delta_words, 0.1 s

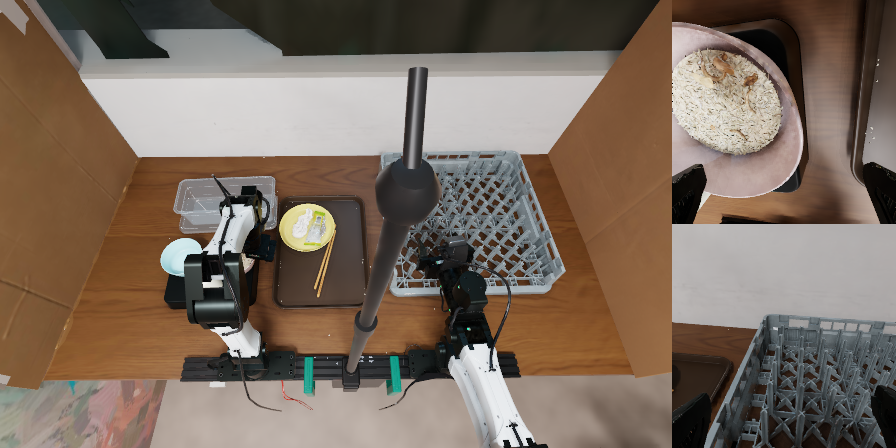R 261 775 413, -13 7 99, 99 -6 13, 90. L -246 892 418, -17 98 -5, 98 17 -7, 90. Camera 1006, 0 86 51, 100 0 0

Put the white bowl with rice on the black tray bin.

R right 0 open 1 L right 19 up 47 near 3 tipaway 10 ccw 2 tipright 4 open 1
